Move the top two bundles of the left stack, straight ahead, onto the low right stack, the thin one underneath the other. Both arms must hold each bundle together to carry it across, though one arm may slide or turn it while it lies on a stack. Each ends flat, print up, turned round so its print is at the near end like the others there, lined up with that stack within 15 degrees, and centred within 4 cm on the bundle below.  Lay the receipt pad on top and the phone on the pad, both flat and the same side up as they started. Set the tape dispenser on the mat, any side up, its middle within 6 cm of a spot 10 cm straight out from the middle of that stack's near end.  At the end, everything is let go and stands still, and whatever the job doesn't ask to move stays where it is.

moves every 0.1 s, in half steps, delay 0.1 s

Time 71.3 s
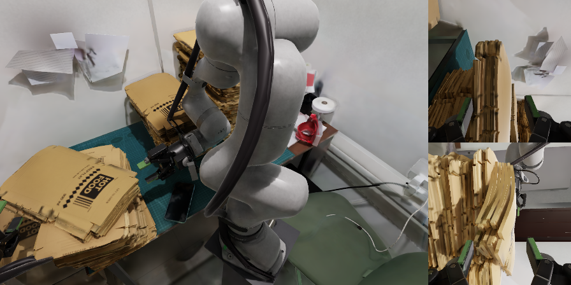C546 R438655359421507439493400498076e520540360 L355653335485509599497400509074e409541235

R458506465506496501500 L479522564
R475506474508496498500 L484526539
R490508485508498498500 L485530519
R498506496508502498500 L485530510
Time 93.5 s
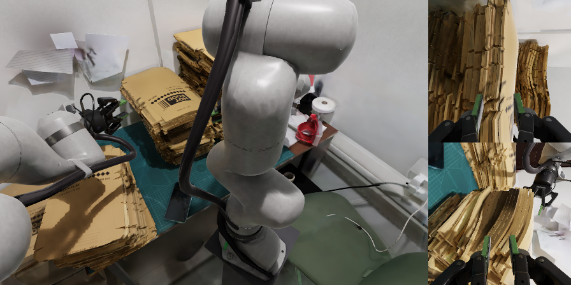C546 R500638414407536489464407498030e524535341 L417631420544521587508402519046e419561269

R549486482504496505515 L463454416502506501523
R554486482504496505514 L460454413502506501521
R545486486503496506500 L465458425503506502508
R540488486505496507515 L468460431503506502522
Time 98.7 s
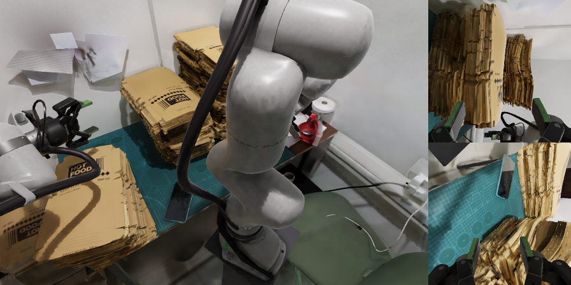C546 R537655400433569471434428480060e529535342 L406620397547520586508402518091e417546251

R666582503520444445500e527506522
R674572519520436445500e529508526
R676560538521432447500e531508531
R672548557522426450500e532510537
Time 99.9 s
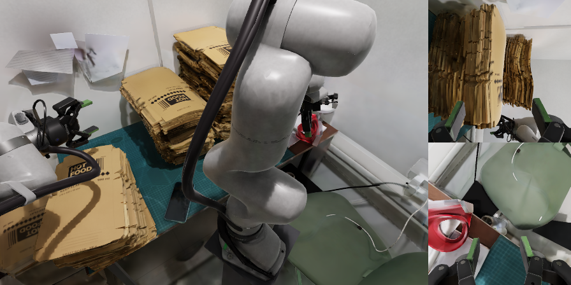C546 R600663427539592490478499402060e533536346 L406620397547520586508402518091e417547251

R527506582502448488500e519510536
R519510564499460490500e517510535
R515514546497472494500e515510534
R514518531497484498500e515510534
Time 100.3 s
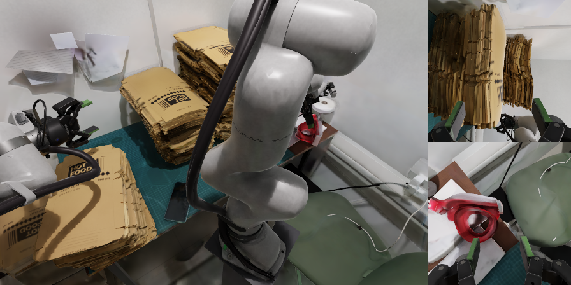C546 R601661434545589500496502400060e533536346 L406620397547520586508402518091e417547251

R515522522496490500500
R516522516496494500500
R517524514496494500500
R515524513496496500500
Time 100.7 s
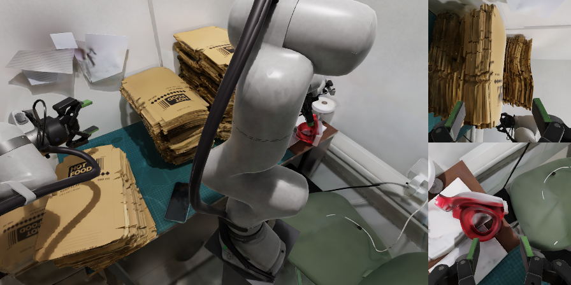C546 R601661435546589501499502400060e534537347 L406620397547520586508402518091e417547251

R515524513
R514522512
R510518510
R506510506
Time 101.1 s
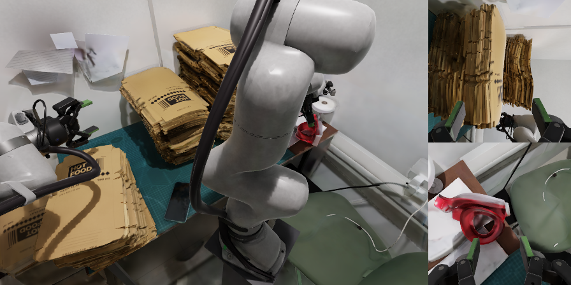C546 R603664437545589500500500400060e535537350 L406620397547520586508402518091e417547251

hold
R498496499
R498492496
R496492495
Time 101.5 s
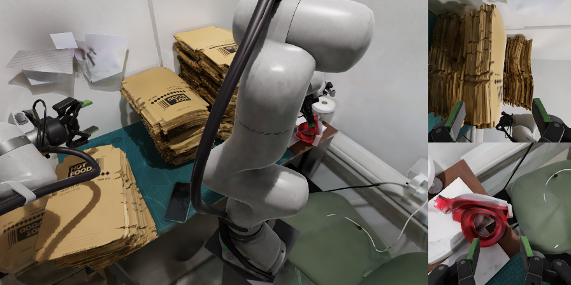C546 R603664438546589500501500400060e535538351 L406620397547520586508402518091e417547251

R497494494
R497494494
R497494494
R497494494
R497494494
R497496494
R497498494
R495500493
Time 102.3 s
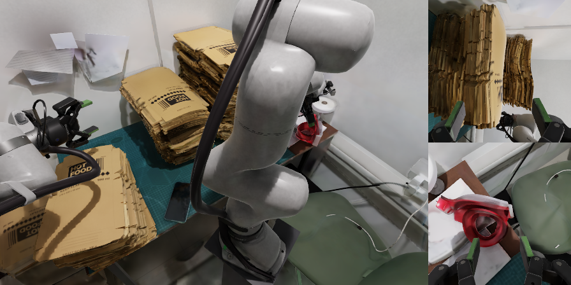C546 R603663438546589500501500400060e535538351 L406620397547520586508402518091e417547251

R497502494
R499502495
hold
hold
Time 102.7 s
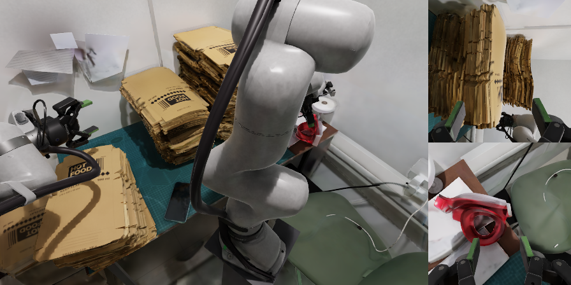C546 R603664437545589500501500400060e535537350 L406620397547520586508402518091e417547251

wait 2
R499502502507512508500
R498504503512524519500
R495508504519534527500
R497508510523538529500
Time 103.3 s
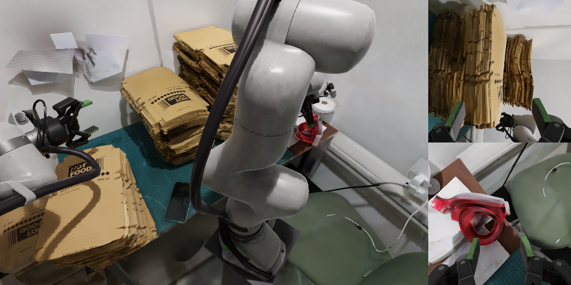C546 R602664436540592500491503400060e535537350 L406620397547520586508402518091e417547251

R499508513523538529505
R503510515524540530505
R503510518524540530506
R505510519524540530500
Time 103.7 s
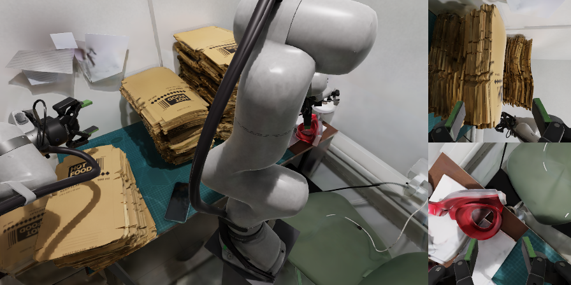C546 R600665436525597503471511405065e536537350 L406620397547520586508402518091e417547251

R505512519523540529500
R507514520523540529500
R509514521523540529500
R508516523524540527500
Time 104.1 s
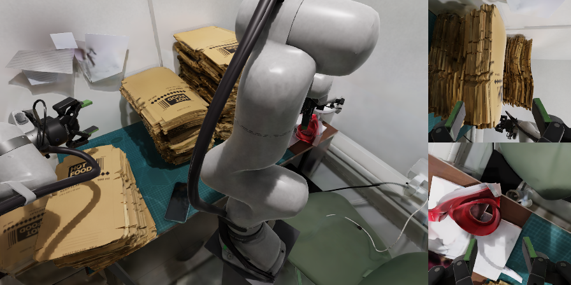C546 R599666436511599510450514414066e536537349 L406620397547520586508402518091e417547251

R509518524524542527505
R509522524523542529505
R509524521523542529507
R510526522521542528500
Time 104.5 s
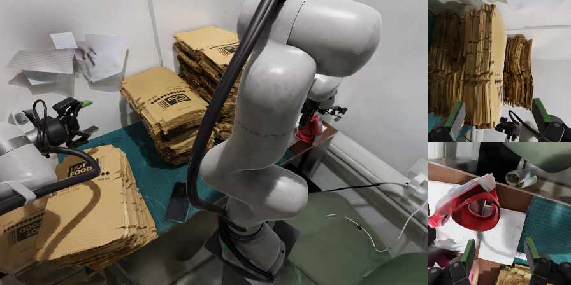C546 R598666438499598520432514428071e537537349 L406620397547520586508402518091e417547251

R511526520521542528500
R510526519521542528500
R510526519521542528500
R509526517520542530500
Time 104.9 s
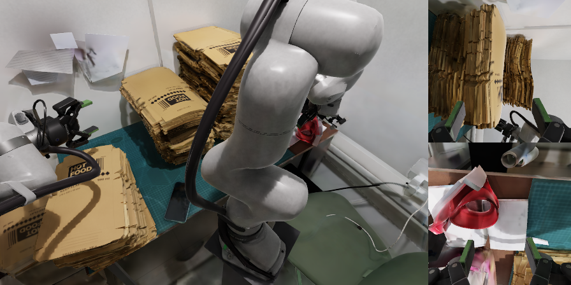C546 R598667439490594532417510445073e539538350 L406620397547520586509402518091e417547251

R507526516520542530505
R505526515519542531505
R505524512514530524500
R506520510508518514500
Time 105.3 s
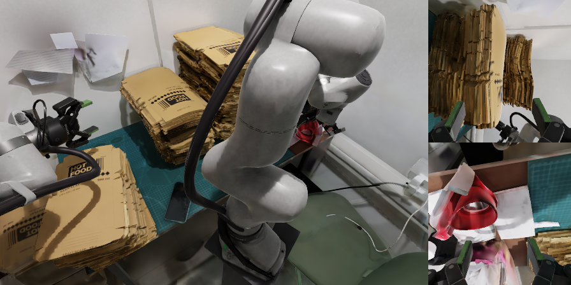C546 R598668440485589544407503463078e540538351 L406620397547520586509402518091e417547251

R506518510502510508500
R506516510501506505500
R506516510501506505500
R506516510501506505500
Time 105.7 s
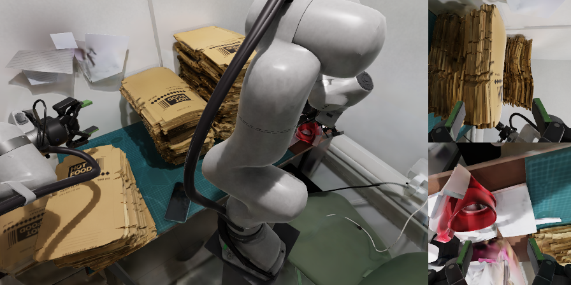C546 R598669440485588545406502465078e541539351 L406620397547520586509402518091e417547251

R508514509502504504500
R509510508
R509506508
R508500507
